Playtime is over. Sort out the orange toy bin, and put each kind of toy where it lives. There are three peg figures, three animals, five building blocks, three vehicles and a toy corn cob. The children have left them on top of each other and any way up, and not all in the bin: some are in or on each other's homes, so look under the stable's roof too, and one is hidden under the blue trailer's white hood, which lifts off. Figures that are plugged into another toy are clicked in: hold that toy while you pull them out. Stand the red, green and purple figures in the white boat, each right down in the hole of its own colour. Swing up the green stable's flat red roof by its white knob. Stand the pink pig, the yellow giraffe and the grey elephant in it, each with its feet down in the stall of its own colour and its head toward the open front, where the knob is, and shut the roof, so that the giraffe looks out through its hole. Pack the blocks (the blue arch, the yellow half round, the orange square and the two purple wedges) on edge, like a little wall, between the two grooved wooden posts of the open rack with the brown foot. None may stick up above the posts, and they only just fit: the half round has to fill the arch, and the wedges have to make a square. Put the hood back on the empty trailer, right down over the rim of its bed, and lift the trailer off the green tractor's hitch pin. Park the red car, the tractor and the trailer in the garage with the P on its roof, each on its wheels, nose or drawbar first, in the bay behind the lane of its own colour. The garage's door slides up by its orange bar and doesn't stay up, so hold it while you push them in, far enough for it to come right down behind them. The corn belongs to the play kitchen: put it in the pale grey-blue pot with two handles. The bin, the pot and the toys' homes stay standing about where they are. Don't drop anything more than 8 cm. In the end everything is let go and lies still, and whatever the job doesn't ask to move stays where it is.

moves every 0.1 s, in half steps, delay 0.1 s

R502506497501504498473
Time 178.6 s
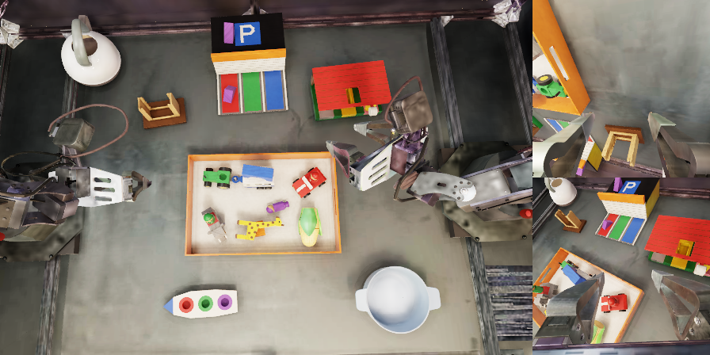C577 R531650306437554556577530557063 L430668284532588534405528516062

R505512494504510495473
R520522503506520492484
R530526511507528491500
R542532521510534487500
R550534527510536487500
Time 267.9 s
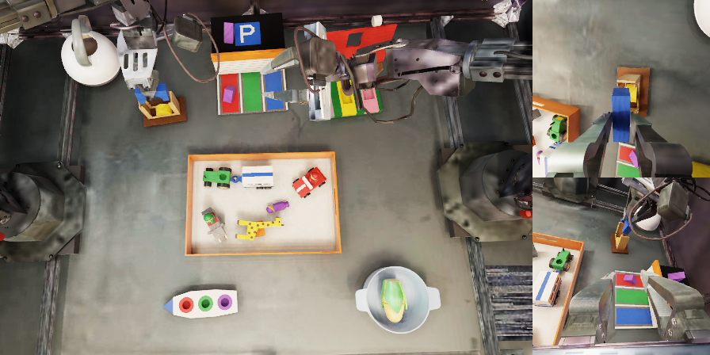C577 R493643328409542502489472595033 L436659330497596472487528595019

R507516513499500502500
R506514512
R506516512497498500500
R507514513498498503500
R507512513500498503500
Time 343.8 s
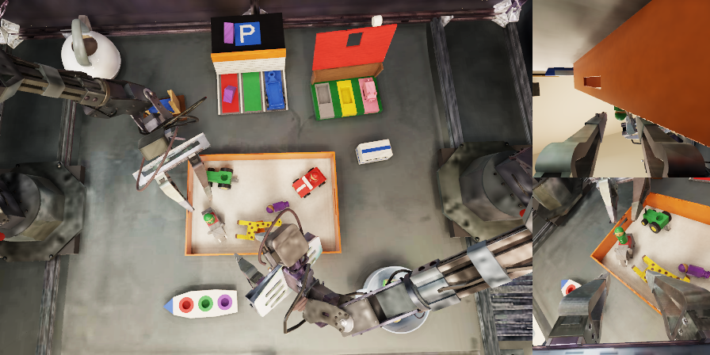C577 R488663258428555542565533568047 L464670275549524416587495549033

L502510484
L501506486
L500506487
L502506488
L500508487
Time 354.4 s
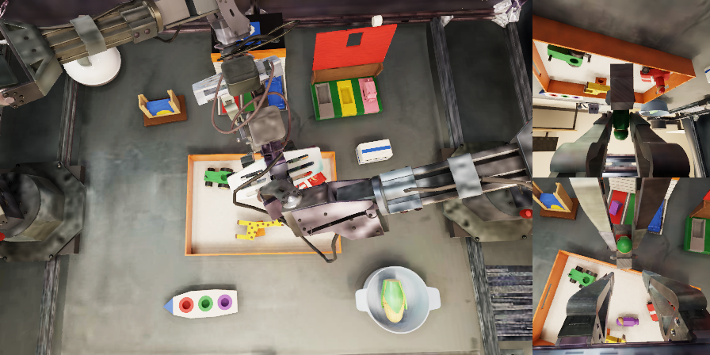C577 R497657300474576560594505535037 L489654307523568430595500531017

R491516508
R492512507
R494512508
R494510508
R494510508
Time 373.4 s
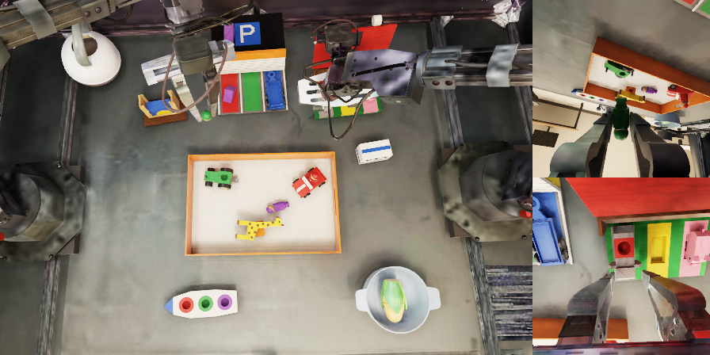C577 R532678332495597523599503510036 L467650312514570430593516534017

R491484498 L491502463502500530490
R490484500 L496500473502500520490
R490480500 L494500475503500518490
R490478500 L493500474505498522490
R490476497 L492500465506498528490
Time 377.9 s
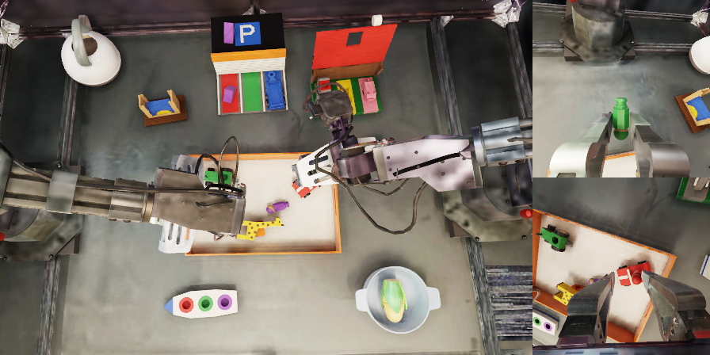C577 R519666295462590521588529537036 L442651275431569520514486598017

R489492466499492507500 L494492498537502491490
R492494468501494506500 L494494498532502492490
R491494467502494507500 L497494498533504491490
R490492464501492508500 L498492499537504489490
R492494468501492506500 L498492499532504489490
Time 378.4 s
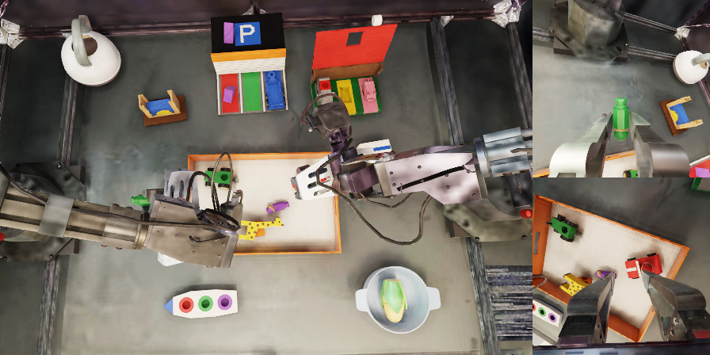C577 R517665289458588520586532540036 L441651273433566535513464592017

R491494467501492506500 L500494497531504486490
R489494466501492508500 L498496499535504485490
R491494467499492507500 L500494497531504486490
R492496465501492506500 L502494497531506484490
R492496465501494506500 L504494498535506482490
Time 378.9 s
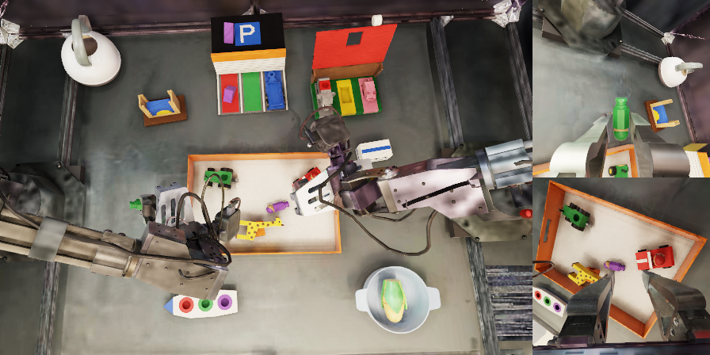C577 R515664284453586519583535544036 L441652272439562550510444582017

R492496468501492506500 L503496500531506484490
R491498467501492506500 L502496497529506482490
R489500466502492507500 L505498497533506478490
R492500468501494506500 L505498497528506481490
R492502465501492506500 L507498495528508481490
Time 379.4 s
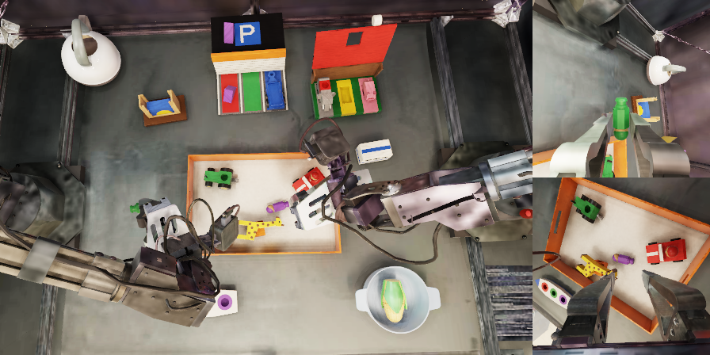C577 R513663278449584517579539547036 L441652270448557563503427568017

R492504465501492506500 L508500496531508477490
R492506468502492504500 L508500496528508481490
R493506467502492504500 L509502495526510480490
R491504463502492504500 L509502495530510475490
R493504467502492504500 L509500495526510477490
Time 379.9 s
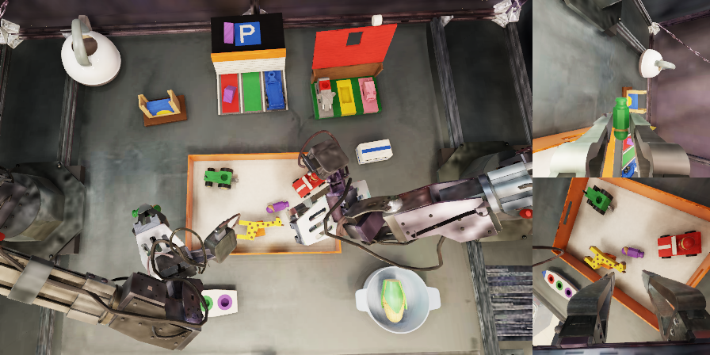C577 R511663273444582516576542550036 L442653269459553574493417555017

R490504464501492506500 L509500492524510476490
R487500462501492506500 L512502492527510473490
R491502467502492504500 L512502492523510477490
R487500464501492506500 L512502489521512476490
R486500463501492508500 L513500490524512470490
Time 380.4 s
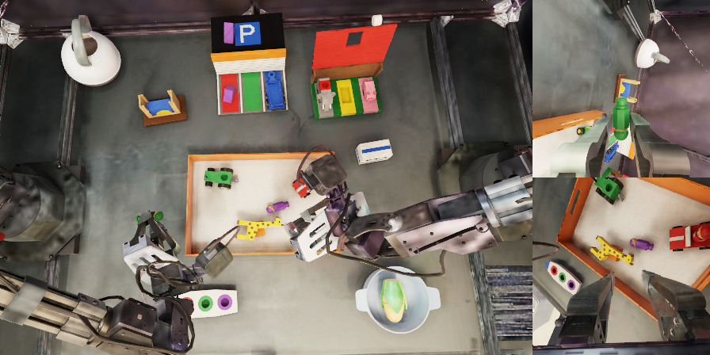C577 R510664268442580514572543554036 L444655266471547584480412542017

R486498466501492506500 L513500490520512475490
R487498464501490506500 L513502487520514472490
R486498460499492507500 L514502486521514468490
R489500466501492506500 L513500487518512474490
R489500463501492506500 L514502486517514472490
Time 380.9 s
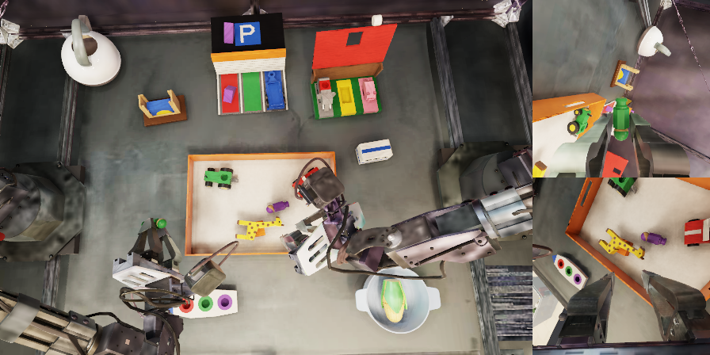C577 R508664263438577512568546557036 L446656264486541590465413534017

R486500460501492508500 L515502484518516468490
R487500464501492506500 L512500484516514474490
R488500460501490506500 L513502480514516473490
R487500462501492506500 L515502481513516467490
R490500464501492506500 L514500483512516472490
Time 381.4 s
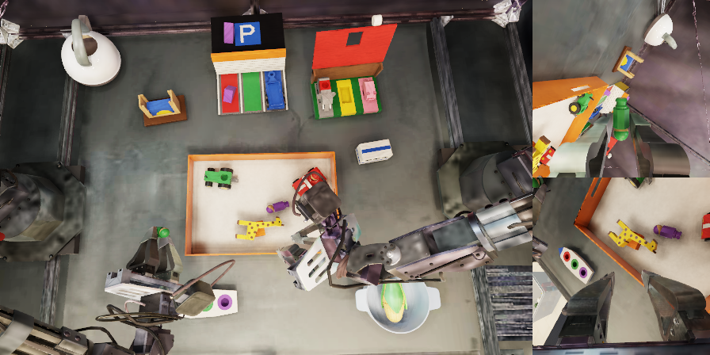C577 R506665257434575510564548560036 L448658260500534594450419529017

R489500463502492507500 L513502480512518472490
R487500459501492508500 L514502476511518467490
R489498463501492506500 L512502479510516472490
R489498463501492506500 L514502476508518471490
R487502462499492507500 L514502476508518468490
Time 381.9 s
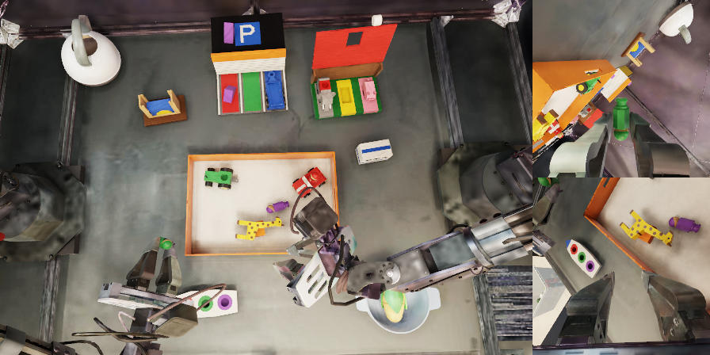C577 R504665252431572508560550563036 L450659256515528595436429531017

R489500466499492507500 L513500477507516472490
R490500461502490507500 L511500473507518472490
R490500461502492507500 L512500472506520469490
R490500464501492506500 L511502473504520473490
R490500464501492506500 L510502472503520474490
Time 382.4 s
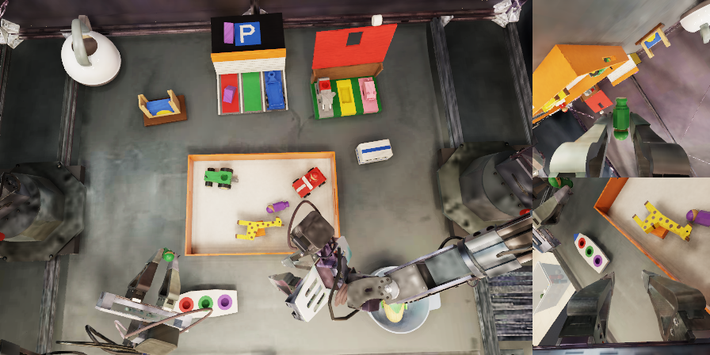C577 R502666246428569505555552565036 L452661251530521593426444537017

R489500466501494506500 L511502473503518474490
R491500463501492506500 L511502470503518474490
R494498469501494506500 L507500478503514480490
R494500475501494506500 L506500479501514483490
R493498474501496506500 L506498479501516483490
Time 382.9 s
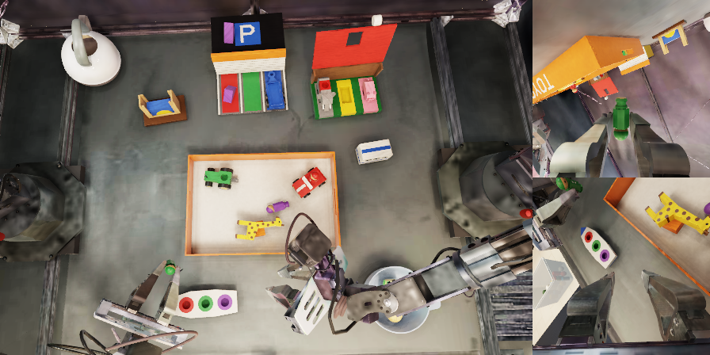C577 R500667241426567502551554567036 L454662246541516590421457544017

R493498474501494506500 L507498478502516481490
R494498472500494503500 L506500479502514484490
R494498475 L505500481502512484490
R496498479500496503500 L504498485502510488490
R496498479 L506498487503510490490
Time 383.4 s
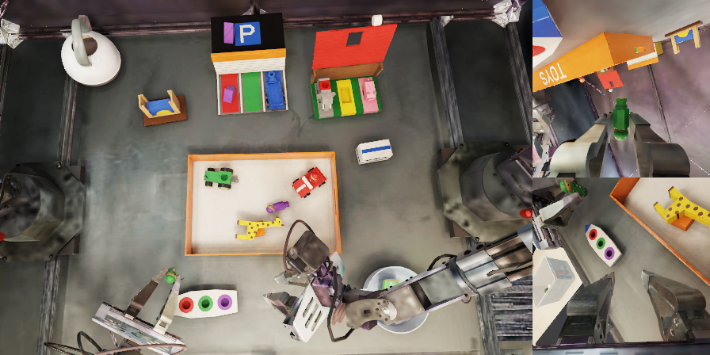C577 R499667239425566501549555568036 L455663242549512587420466550017

R496496479 L506498487502510491490
R495496481499496504500 L508498486502510491490
R495498481 L507498485502508491490
R495496481 L507500488502508491490
R496496479 L508498483502508491490
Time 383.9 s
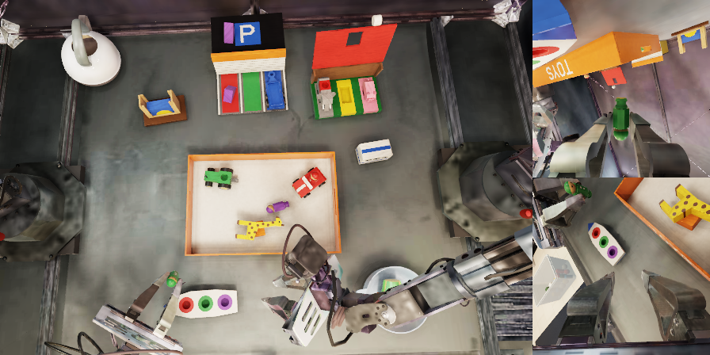C577 R498667237424565500547555569036 L456663241552510585420469552017

R496496479500496503500 L509498482500508490490
R496498479 L508498481500508490490
R497496482 L511496480500510490490
R495496481499496504500 L509496479499510492490
R495494481 L509496479499508492490
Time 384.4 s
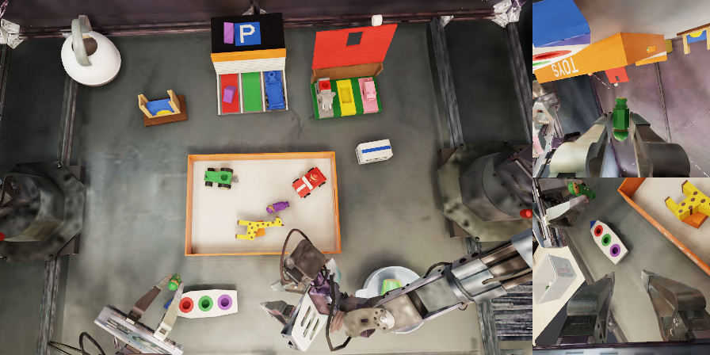C577 R497667235423564500546555569036 L456664239554508583421472554017

R497496482 L511496480499508492490
R498496480 L508496483499506492490
R498496483 L506494487501506493490
R498496486 L504494488499506494490
R499496489 L506494489501506496490
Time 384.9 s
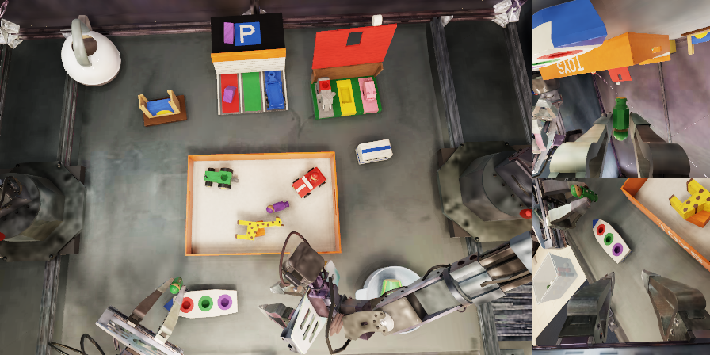C577 R497668234423564499545556570036 L457664238556508583421474556017

R499496489 L506494489501506496490
R500496490 L505494491
R500496490 L502496494
R499498494
hold
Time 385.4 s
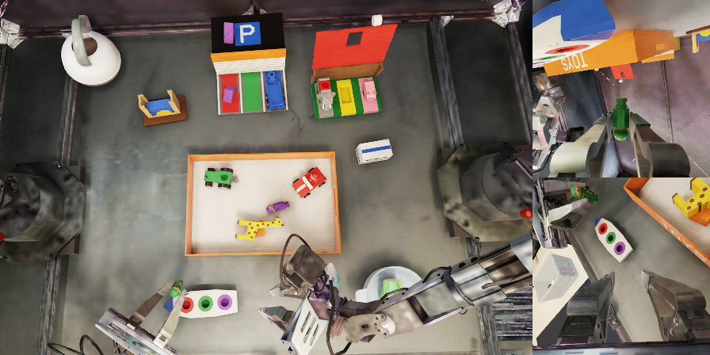C577 R497667233422563498544556570036 L458663237558507581422475558017

hold
R498502493502498501500 L506508492500500497490
R498504486502498504500 L511514483498502496490
R497504482501496506500 L513518480498502496490
R498502483502496504500 L512514482
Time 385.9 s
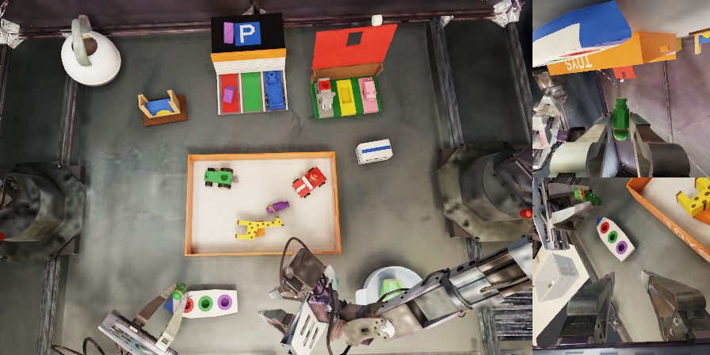C577 R496668232422562498543557570036 L459665235559506581422477558017

R497502488 L514514486
R497502488500496503500 L514514486
R496502489 L516512487
R497502488 L514510488
R497502490500498503500 L513510490
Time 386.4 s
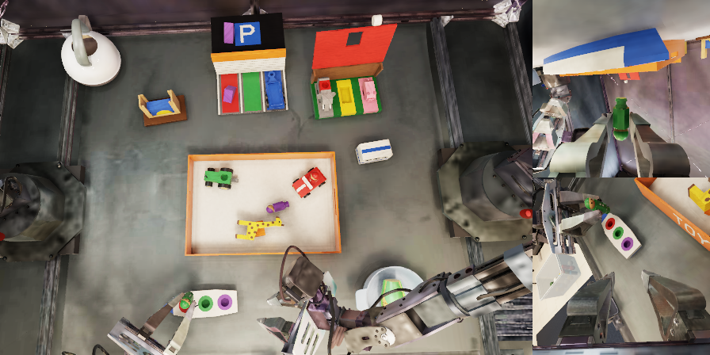C577 R496668229420560496540557572036 L462668231560506580422479559017

R499500489 L512508494
R497500490 L512508497
R498500493502498501500 L511504499
R498500496 L510504500
R498500496 L510504503
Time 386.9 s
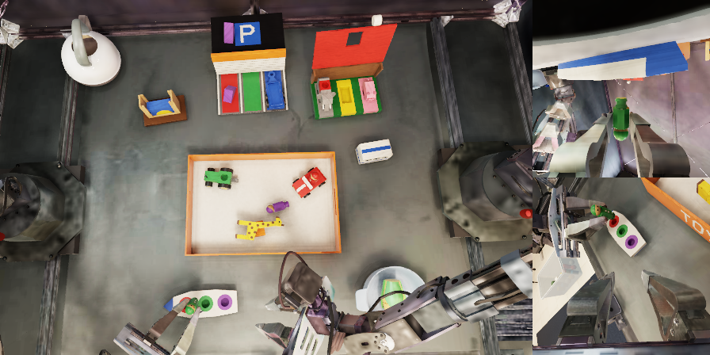C577 R495668227420559495538557572036 L464670228560506580423479560017

R499500494 L512506502
R498500493499498502500 L512504502
R498500493 L510504503
R498500493 L512504504
R498498493502498501500 L512506504
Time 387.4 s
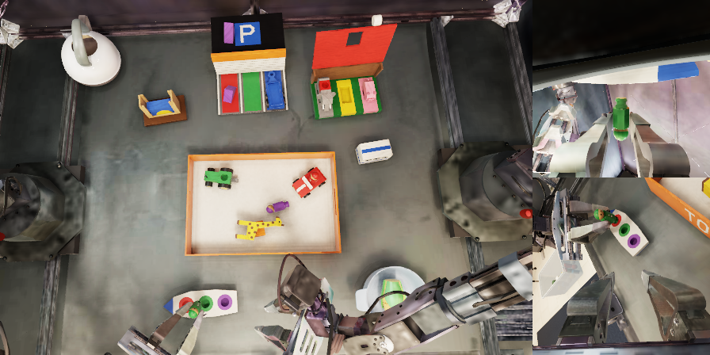C577 R494669226419559495537558573036 L465671227560505579423479560017

R498500493 L512504504
R499500494 L510504503
R499500494 L510502503
R497498495500498503500 L513502503
R497496495 L515500504
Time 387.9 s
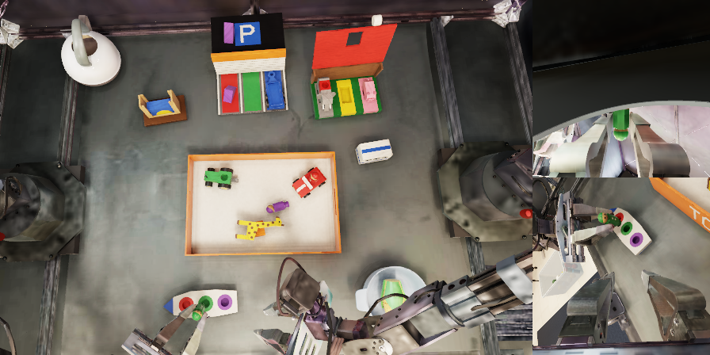C577 R494669224419558494536558573036 L466673226560505580423479560017

L511500506
L508498509
L507498508
L505498509
L505498509
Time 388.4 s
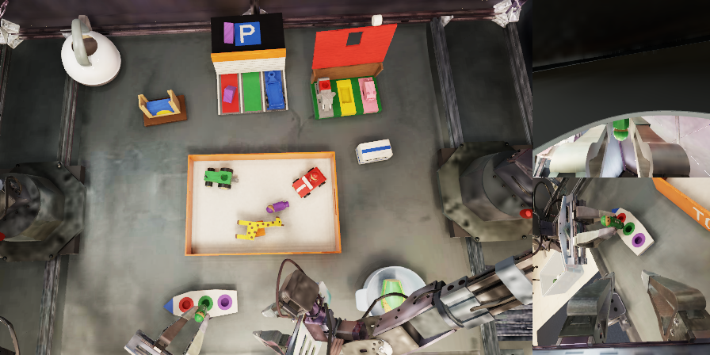C577 R494668224418557494535558573036 L467673225560505580423479560017

L504498508
L502498504
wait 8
L498502499501502498490
L500506500
L497514500504502501490
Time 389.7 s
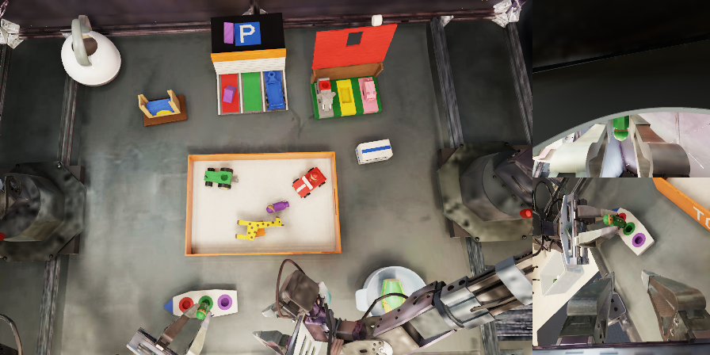C577 R494668224418557494535558573036 L468673226560505580422478559017

L496520502507502501490
L496522502507502501490
L496518502506502499490
L496518502504502501490
L494518501
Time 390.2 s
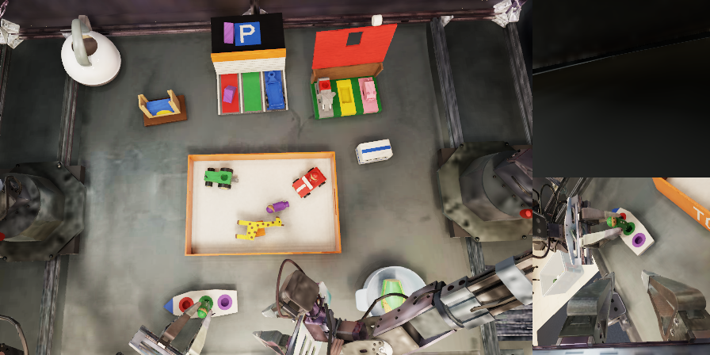C577 R494668224418557494535558573036 L468675227560503580423476559017

L493518502506500502490
L493518502
L494514501
L496510499
L497508498
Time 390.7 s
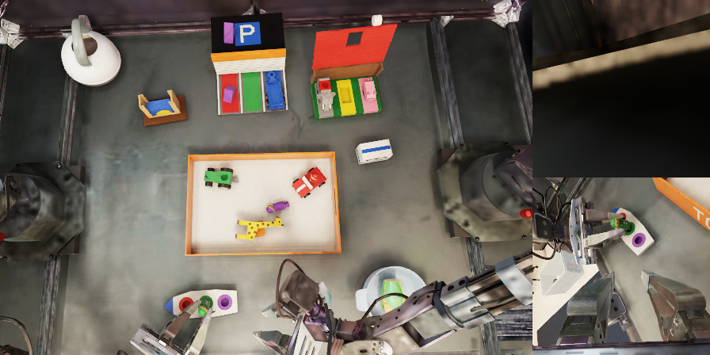C577 R494668224418557494535558573036 L467677227560502580423474558017

L497508495
L497510490
L497510488
L496508489
L495506491498502499490
L495504493493502499490
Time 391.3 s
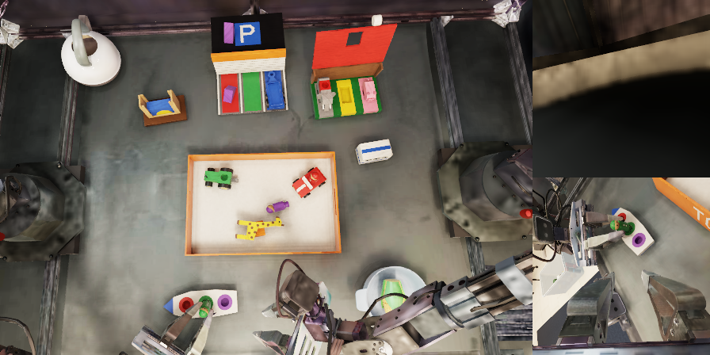C577 R494668224418557494535558573036 L468677227560502580423474558017

L494502498487502500490
L493500499480502499490
L492500501476502498490
L492500504476500498490
L492502507476500498490
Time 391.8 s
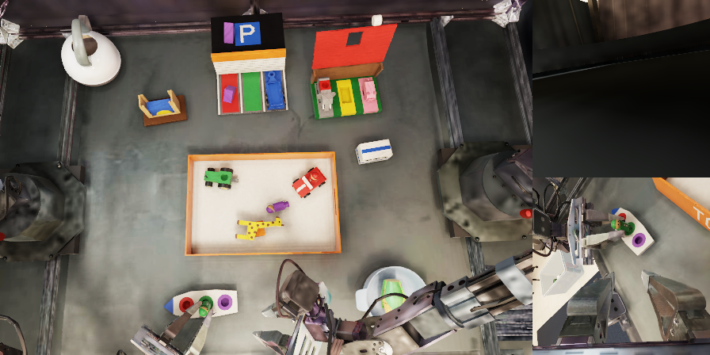C577 R494668224418557494535558573036 L468678226560511579423481561017

L494504508476500498490
L495506509476500498490
L497504508483500499490
L496506505486500499490
L496508505487500500490
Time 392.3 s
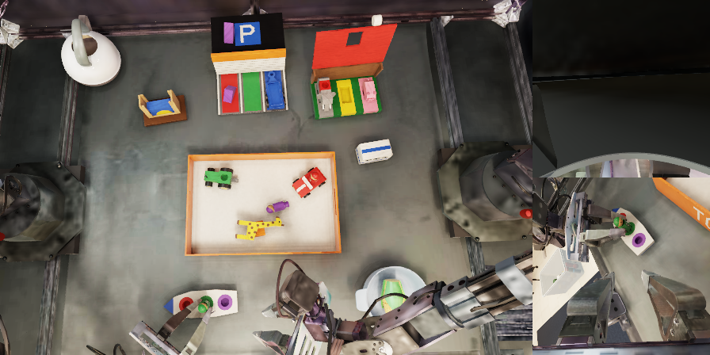C577 R494668224418557494535558573036 L467678227561523576423492564017

L496510505487500500490
L496508505490500500490
L496506505493498499490
L498504503
L498502503
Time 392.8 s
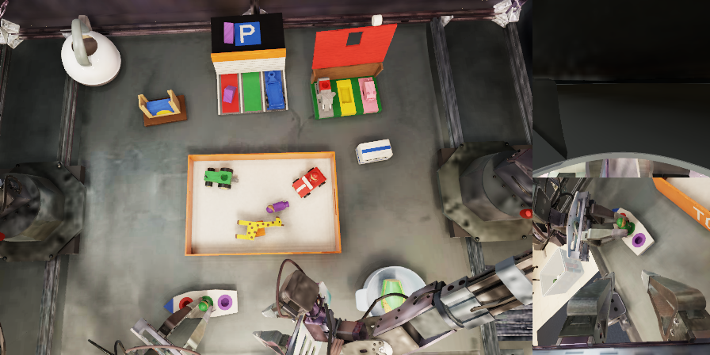C577 R494668224418557494535558573036 L467680227561528575423496564017

L498502503
L498502503
L498502503
L498502503
hold
hold
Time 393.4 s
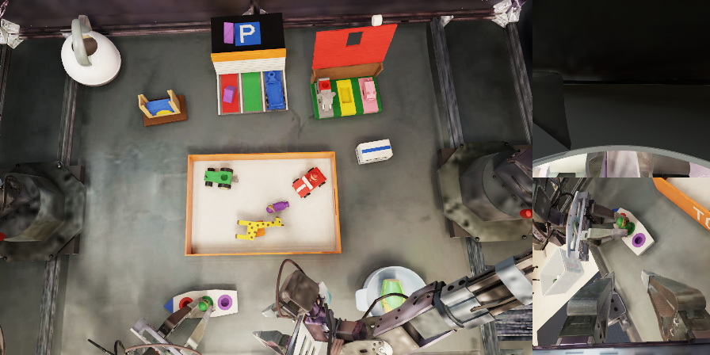C577 R494668224418557494535558573036 L467680227560528575423497564017

L499500502500500500515
L499502502502500501515
L499502502502500501511
hold
hold
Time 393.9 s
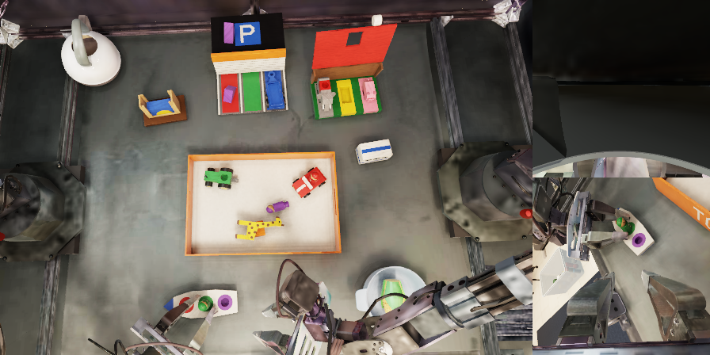C577 R494668224418557494535558573036 L467680227560529575423497563030

hold
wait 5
R499498502506498499513
R495496503511494499513
R494496511520488498507
R492494517528484497500
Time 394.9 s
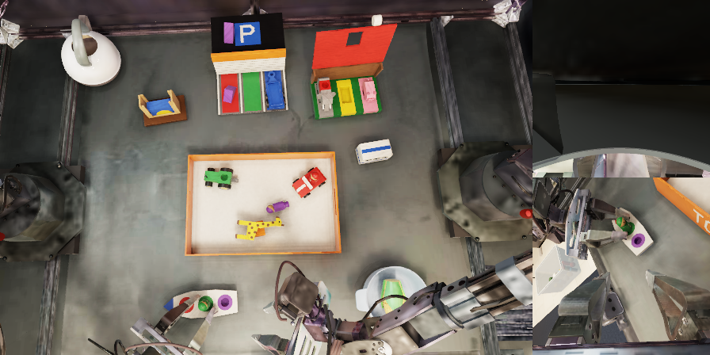C577 R494668224419558494533554577047 L467680227560528575423497563031

R490492523532482498500
R488490528532482498500
R489488530535482497500
R489488530535480497500
R490488528534480496500
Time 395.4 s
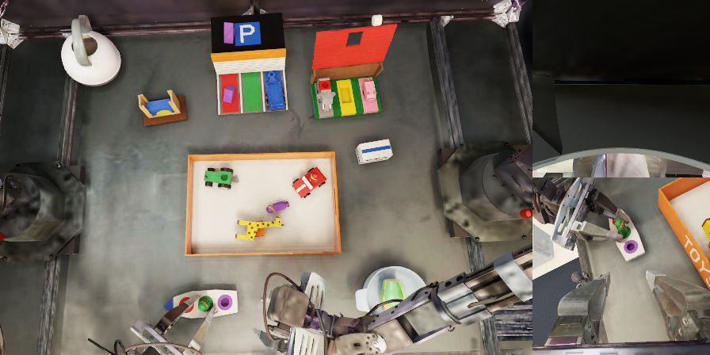C577 R493668228422562497520528594048 L467680227560528575423497564031

R491490531532480495500
R491490531532480495500
R491490531532480495500
R491490531532480495500
R492490529532478495500
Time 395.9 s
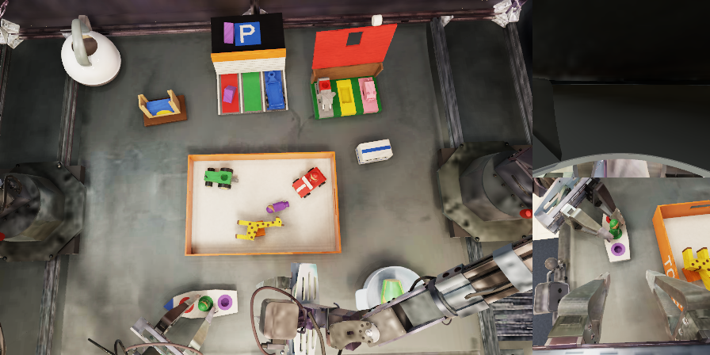C577 R492667234425567501501499600048 L467680227560528575423497564031

R493490528531478494500
R493488528531478494500
R495490529531478494500
R494490526529476492500
R493492528529476492500
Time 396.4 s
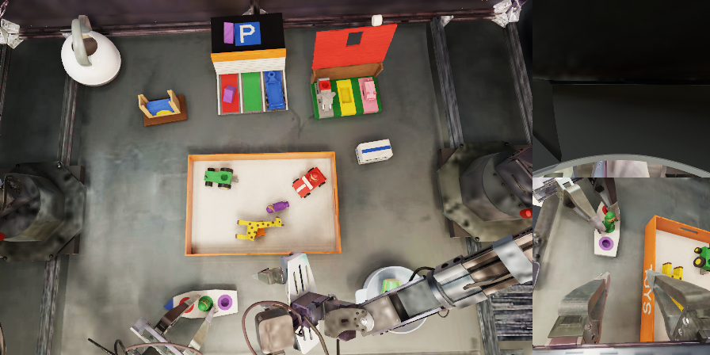C577 R491666239429570505479472594048 L467680227560528575423497564031

R493492528529476492500
R494492526529476492500
R496490525527476491500
R496492525526476493500
R496490525526476493500
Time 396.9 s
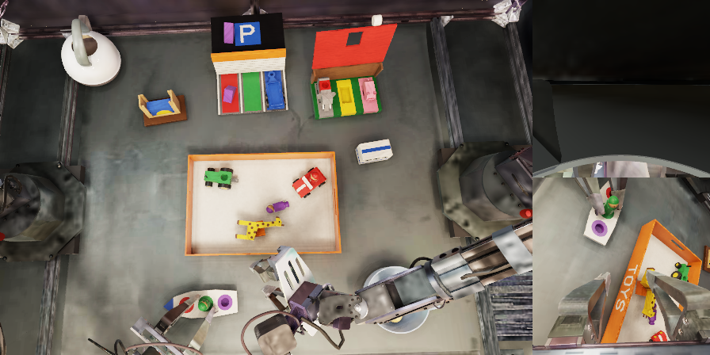C577 R490665243433574509456452576048 L467680227560528575423497564031

R496492525525474492500
R497494523526474490500
R496494525525474492500
R494494523525474492500
R495496522525474492500
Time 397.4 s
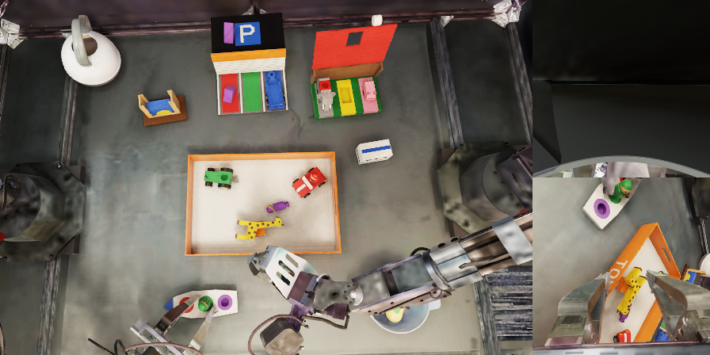C577 R490665247437577511436441549048 L467680227560528575423497564031

R497494520525472492500
R497492520523472490500
R497494520523472490500
R497496520522472492500
R497496520522472492500
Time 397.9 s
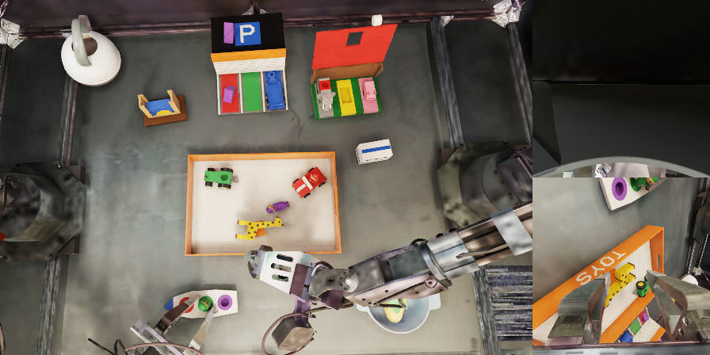C577 R490665250441580513422440517048 L467680227560528575423497564031

R498496519522470492500
R499498520520470491500
R499500520520470491500
R501500518520470491500
R501502518520470491500
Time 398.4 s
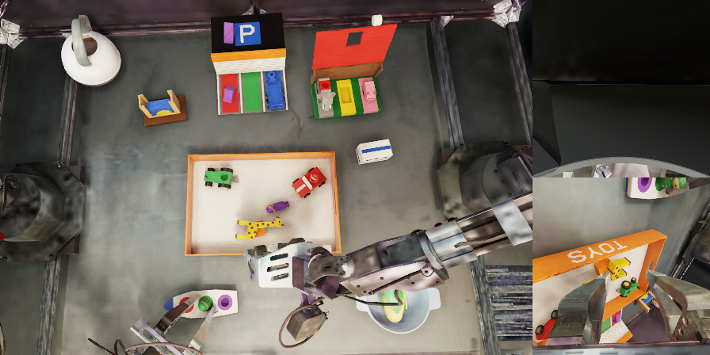C577 R490665253444581514418446483048 L467680228560528575423497564031

R500502516520470491500
R501502518520468491500
R501502518520468491500
R501502518519468492500
R502502517519468492500
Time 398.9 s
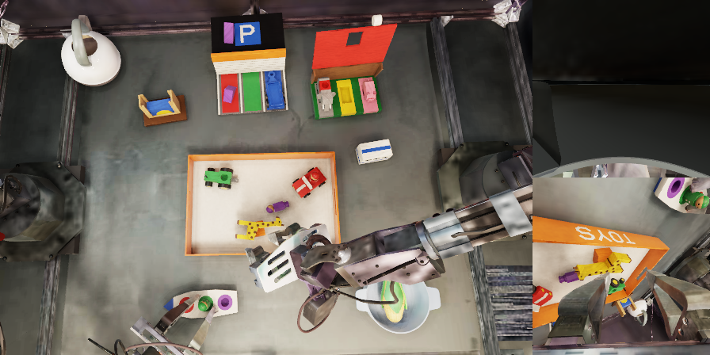C577 R490666255446583514424459450048 L467680228560528575423497564031

R503504518517468491500
R503506518519468489500
R503506518517468491500
R503508518519466492500
R502506517519466492500
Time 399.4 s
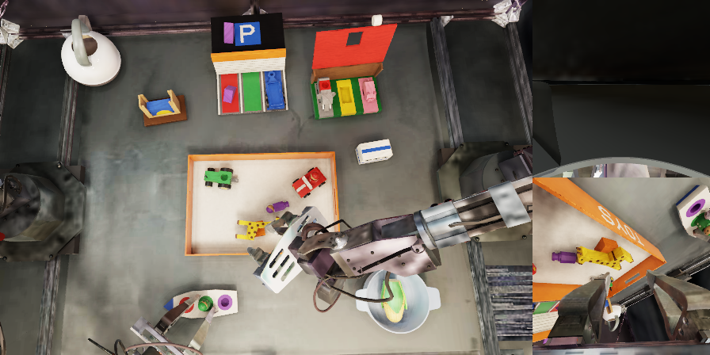C577 R491667256448584513440475424048 L467680228560528575423497564031

R502508517519466492500
R504508514516466492500
R503506515516466492500
R505506517516466492500
R505506517516466492500
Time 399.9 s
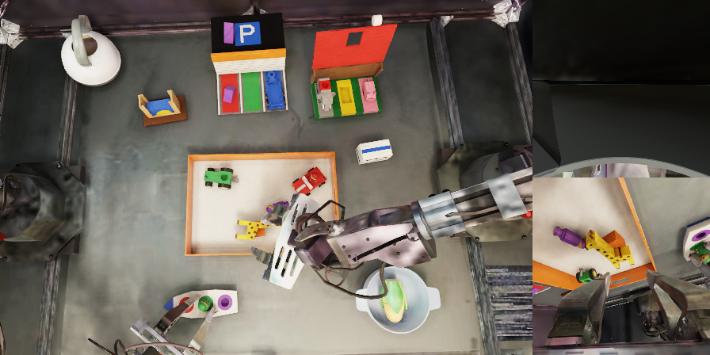C577 R491668258449586511466492406048 L467680228560528575423497564031

R503506512515470494500
R504506511511476496500
R504508508507484498500
R502506507504492498500
R503504505
